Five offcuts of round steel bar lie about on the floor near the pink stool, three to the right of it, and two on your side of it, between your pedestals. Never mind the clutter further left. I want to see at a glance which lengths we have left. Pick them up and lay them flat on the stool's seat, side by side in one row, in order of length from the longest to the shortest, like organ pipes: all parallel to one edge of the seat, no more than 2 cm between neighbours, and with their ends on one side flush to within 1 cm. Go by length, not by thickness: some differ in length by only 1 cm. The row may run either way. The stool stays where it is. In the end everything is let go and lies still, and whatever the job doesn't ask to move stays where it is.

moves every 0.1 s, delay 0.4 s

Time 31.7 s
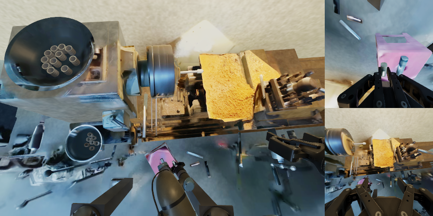C574 R579595259503589545600497498088 L522831218476592531416497446020

L498512499
L499510499
L498507499
L499506500
L498504499
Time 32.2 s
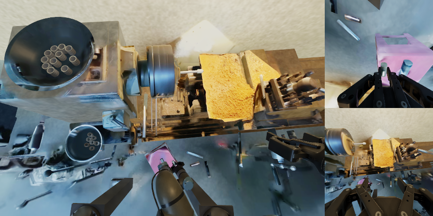C574 R579595259503589545600497498088 L522837219476592531416497446020

L499503500
L498501499499501501534
L499501499499501501534
L499500499500500500534
L500500500500500500525
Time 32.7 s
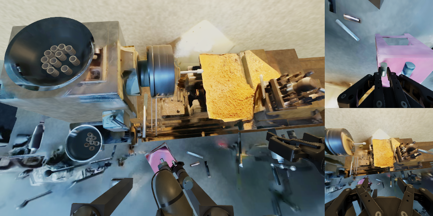C574 R579595259503589545600497498088 L522839219476592531416497446020

L500494500500500500512
L500489500
L500484500
L501484500
L501484500
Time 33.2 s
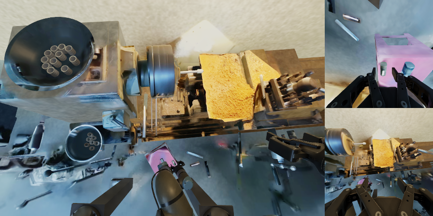C574 R579595259503589545600497498088 L522839218476592531416496447054

L501484500
L500484500
L500484500
L500484500
L500485500
